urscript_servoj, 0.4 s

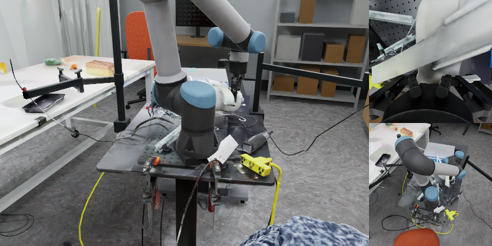R joints -252 -101 137 -120 -93 -126, 212 -254 107, -8 9 -99, 81 -58 -11, 52. Camera -928 379 534, 87 -31 -39, -34 -94 0
servoj([-4.3926, -1.7674, 2.3950, -2.0942, -1.6206, -2.1916])
rq_move(100)

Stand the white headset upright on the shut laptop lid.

servoj([-4.3984, -1.8230, 2.3514, -1.9995, -1.6216, -2.1973])
rq_move(221)
